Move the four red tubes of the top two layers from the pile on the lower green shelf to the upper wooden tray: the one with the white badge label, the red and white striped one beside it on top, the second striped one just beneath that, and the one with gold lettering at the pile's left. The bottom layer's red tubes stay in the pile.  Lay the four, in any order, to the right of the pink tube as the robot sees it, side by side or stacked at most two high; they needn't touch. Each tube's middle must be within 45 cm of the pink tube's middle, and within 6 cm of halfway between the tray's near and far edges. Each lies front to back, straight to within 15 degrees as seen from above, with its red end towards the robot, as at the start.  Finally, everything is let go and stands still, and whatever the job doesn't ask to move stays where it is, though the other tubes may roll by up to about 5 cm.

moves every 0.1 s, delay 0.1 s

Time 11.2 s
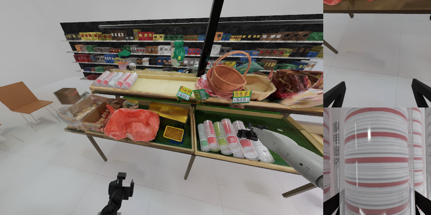C536 R675678386515587548595501470075e650607256 L441688309494562578599512498089e449644159 E500536

R501500500500500500492
R502501499500500499492
R502501499
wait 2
R500486498
R499472495501500500490
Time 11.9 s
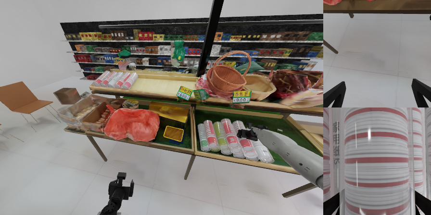C536 R675678386516587547595499470075e652606255 L441688309494562578599512498089e449644159 E500536

R493455490503500501490
R491443488506499501490e530469471
R478441486508497501490e532464467
R468445482508496501490
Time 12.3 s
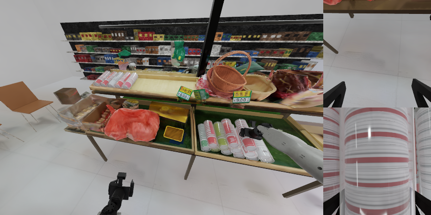C536 R672666381516586549595500469075e657601248 L441688309494562578599512498089e449644159 E500536

R458452480508495501490
R453463479507494502490
R449467481507494503490
R449466484508494503490
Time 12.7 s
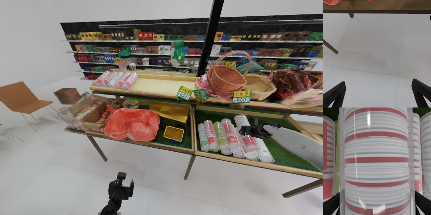C536 R654649372511581558597505475075e667589236 L441688309494562578599512498089e449644159 E500536

R449461491509494503490
R449458494508493503490
R449457500508493504490
R448456504508493505490
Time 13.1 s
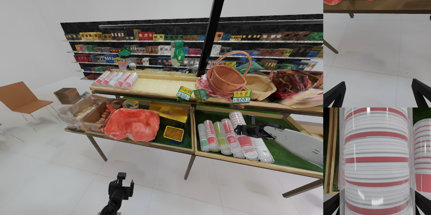C536 R638638368506576565598509481075e670583232 L441688309494562578599512498089e449644159 E500536

R447457508508493505490
R445456510509492505490
R443454511509492505490
R441455509509491506490
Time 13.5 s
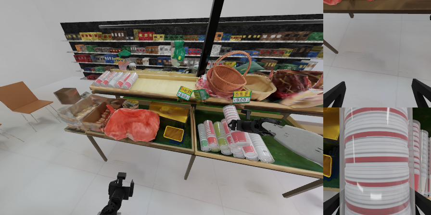C536 R621625370498571571599513489075e669584233 L441688309494562578599512498089e449644159 E500536

R442454508509492506490
R444453508509492506490e487522519
R444453508508492505490e485524522
R442455508509492506490
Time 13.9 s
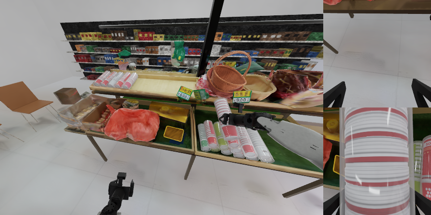C536 R603612372489564576598518499075e665590239 L441688309494562578599512498089e449644159 E500536

R440457505508491506490
R442453505509491506490
R444451506509491506490
R443451505509492506490
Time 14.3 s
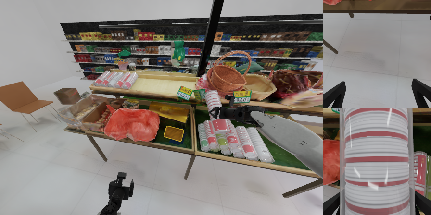C536 R581597374477556580596524511075e658599250 L441688309494562578599512498089e449644159 E500536

R443453504509492505490
R441452504509491505490
R443452503509491506490e478502536
R445451504509492506490e479497536
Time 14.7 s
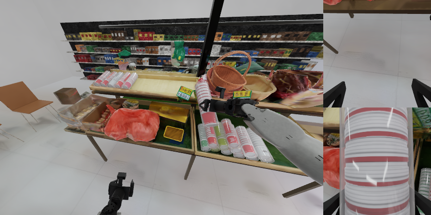C536 R563587376469549582594527519075e650603261 L441688309494562578599512498089e449644159 E500536

R453454502508493505490
R462457502508494504490
R477472500505496503490
R487485498503497502490
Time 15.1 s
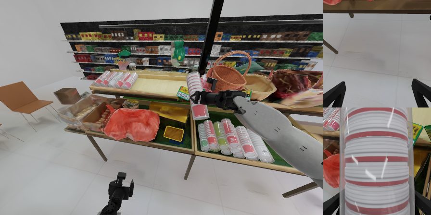C536 R549575378462541583592529528075e643603271 L441688309494562578599512498089e449644159 E500536

R494491498502498502490
R498491499
R497491498
R497491498
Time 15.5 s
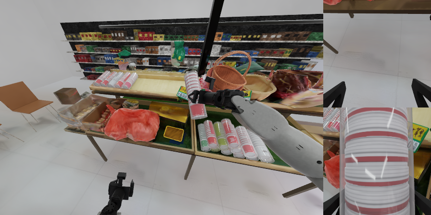C536 R547574378461540583591529529075e642604273 L441688309494562578599512498089e449644159 E500536

R498493498
R498495498
R499497499
R499498500
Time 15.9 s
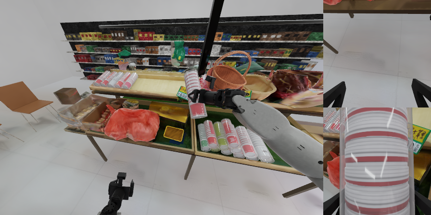C536 R546572377460539583591530530075e642603273 L441688309494562578599512498089e449644159 E500536

hold
Re502495501
B506504500
B510507500
B513510501
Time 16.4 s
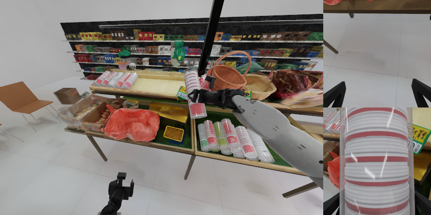C536 R546572377459538583590530530075e642603273 L440688309494562578599512498089e449644159 E500536

B516512501
B517513501
B517513501
B517513501
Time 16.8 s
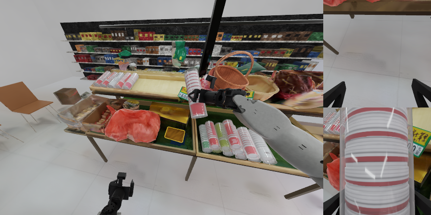C536 R545567381459538583590530530075e642598277 L440683313493562578599512499089e449639162 E500536

B517513501
B517513501
B517513501
B517513501
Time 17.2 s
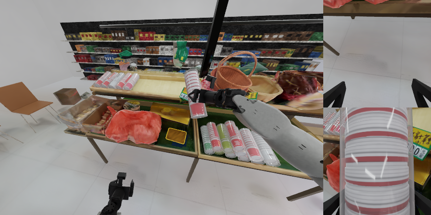C536 R550573380460539583591530530075e646604275 L444689313494562578599512498089e452645162 E500536

B517512502
B517512502
B517512502
B517512501
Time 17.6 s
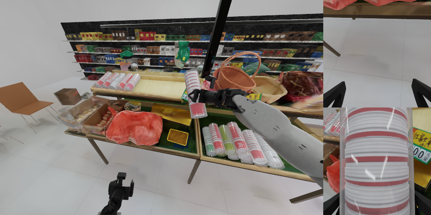C535 R546568377460539583591530530075e642599272 L440685309494562578599512498089e448640158 E500536

B516513501
B516513501
B516513502
B517513502
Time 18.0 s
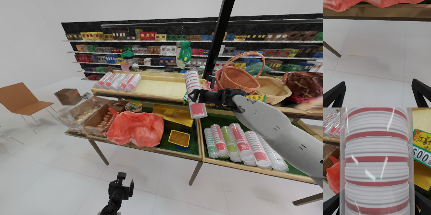C535 R547568377460539583591530530075e644598273 L442684309494562578599512498089e450640159 E500536

B517512502
B517512501
B517512501
B517513501
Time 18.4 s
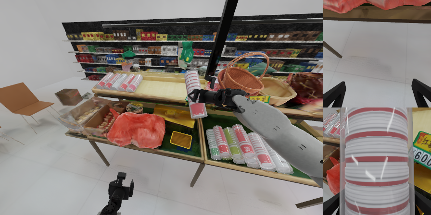C536 R543569375460539583591530529075e638599269 L436685308494562578599512498089e444640157 E500536

B517513502
B517513502
B517513502
B517513501
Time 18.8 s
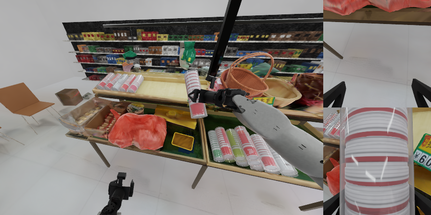C536 R547568381460539583591530530075e643598276 L441684313493562578599512499089e450639162 E500536

B517512501
B517512501
B517512502
B516513502
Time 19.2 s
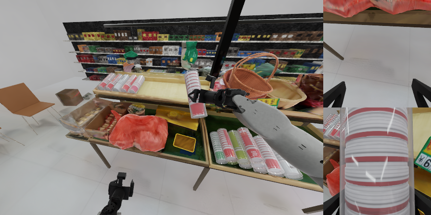C535 R546566377460539583591530529075e642597271 L440683310494562578599512498089e448638159 E500536

B516513502
B516513501
B517513501
B517512502
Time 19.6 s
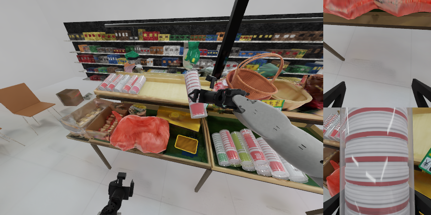C536 R545570377460539583591530529075e641600271 L439686309494562578599512498089e446642159 E500536

B517512502
B517512502
B517513501
B517513501
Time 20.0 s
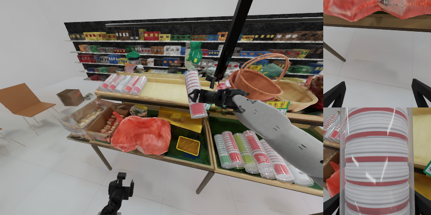C536 R548570375460539583591530529075e644601270 L442686308494562578599512498089e449642157 E500536

B517513501
B517513501
B517512502
B517512502
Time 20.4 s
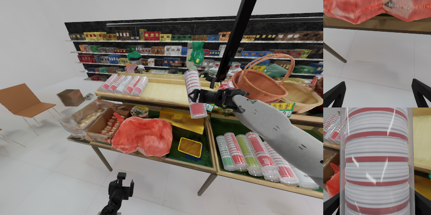C535 R547569377459539583590530531075e644600273 L442685309493562578599512499089e451641158 E500536

B517512502
B517513501
B517513501
B517513501
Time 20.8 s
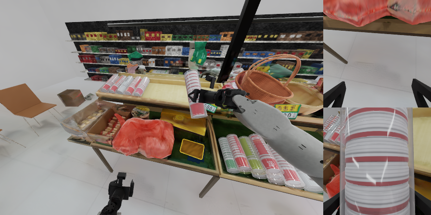C535 R543567378460539583591530530075e639598272 L437683310494562578599512498089e444639160 E500536

B516513502
B516512502
B516512502
B517512501
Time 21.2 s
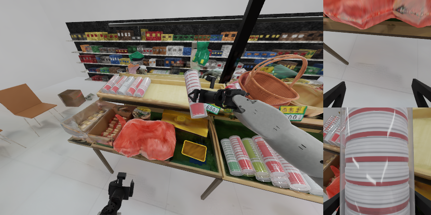C536 R546569377460539583591530530075e642600272 L440685309494562578599512498089e448641159 E500536

B517512501
B517513501
B517513502
B517513502
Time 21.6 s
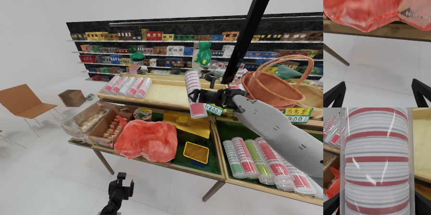C535 R547570377461539583591530529075e642601271 L441686310494562578599512497089e448642159 E500536

B517513502
B517512501
B517512501
B517512501
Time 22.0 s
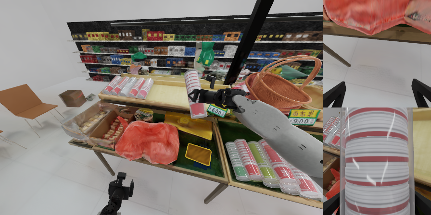C536 R548568376460539583591530529075e643599271 L441684309494562578599512498089e449640158 E500536

B517513501
B517513502
B516513502
B516513502
